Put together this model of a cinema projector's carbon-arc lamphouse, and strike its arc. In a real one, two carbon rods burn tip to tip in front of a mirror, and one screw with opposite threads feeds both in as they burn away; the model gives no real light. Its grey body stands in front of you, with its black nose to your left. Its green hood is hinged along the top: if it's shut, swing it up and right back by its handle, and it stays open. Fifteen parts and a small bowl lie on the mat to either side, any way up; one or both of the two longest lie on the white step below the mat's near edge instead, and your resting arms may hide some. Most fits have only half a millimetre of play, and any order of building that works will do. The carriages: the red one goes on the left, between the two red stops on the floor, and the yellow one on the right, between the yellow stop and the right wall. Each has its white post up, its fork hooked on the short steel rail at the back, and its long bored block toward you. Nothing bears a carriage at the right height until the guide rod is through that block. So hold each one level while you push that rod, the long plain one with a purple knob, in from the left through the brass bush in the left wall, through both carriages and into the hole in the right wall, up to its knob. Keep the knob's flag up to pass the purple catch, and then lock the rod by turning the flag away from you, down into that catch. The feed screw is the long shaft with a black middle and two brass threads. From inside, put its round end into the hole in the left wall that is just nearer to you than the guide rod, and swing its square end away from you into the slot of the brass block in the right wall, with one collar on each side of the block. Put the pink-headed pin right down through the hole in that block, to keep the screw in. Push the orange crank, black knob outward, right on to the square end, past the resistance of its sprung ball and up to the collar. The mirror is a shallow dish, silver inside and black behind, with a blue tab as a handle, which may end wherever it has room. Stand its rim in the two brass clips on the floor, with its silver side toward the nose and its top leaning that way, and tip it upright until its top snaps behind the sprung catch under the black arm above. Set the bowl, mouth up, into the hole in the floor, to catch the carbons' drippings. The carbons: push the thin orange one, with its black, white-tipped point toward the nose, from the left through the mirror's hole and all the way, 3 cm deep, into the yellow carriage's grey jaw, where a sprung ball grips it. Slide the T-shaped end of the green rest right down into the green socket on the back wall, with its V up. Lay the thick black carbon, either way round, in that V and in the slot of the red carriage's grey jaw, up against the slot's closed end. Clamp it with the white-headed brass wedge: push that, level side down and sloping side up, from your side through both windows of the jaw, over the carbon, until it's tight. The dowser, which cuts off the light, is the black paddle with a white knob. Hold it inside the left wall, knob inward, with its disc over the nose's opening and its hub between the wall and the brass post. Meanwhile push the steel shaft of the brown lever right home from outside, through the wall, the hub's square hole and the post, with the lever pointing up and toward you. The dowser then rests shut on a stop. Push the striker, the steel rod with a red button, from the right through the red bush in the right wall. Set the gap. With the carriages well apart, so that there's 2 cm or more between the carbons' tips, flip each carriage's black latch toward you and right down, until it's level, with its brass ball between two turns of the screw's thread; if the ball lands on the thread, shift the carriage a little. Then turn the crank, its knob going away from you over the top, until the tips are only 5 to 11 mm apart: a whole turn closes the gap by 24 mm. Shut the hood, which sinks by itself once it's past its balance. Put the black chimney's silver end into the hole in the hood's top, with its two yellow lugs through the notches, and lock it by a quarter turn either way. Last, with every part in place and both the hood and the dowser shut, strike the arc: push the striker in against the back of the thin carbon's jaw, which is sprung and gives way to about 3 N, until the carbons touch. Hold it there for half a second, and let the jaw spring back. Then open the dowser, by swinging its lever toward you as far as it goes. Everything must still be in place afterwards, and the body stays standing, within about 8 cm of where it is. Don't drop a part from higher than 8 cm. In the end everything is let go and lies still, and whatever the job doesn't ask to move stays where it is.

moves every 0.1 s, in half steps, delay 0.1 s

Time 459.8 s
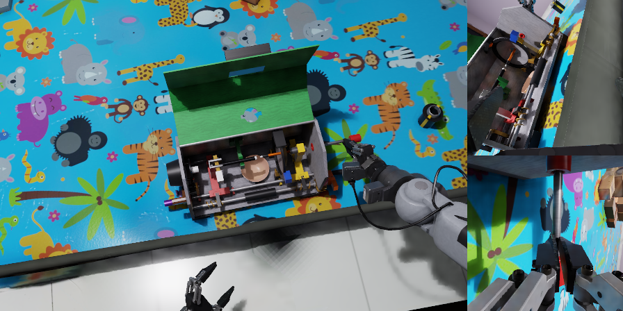C570 R572813380466557575487418556007e647725261 L497825296564513576540579454100e413735240

R482500497
R484500497
R500500500
R500500500500500500494
hold
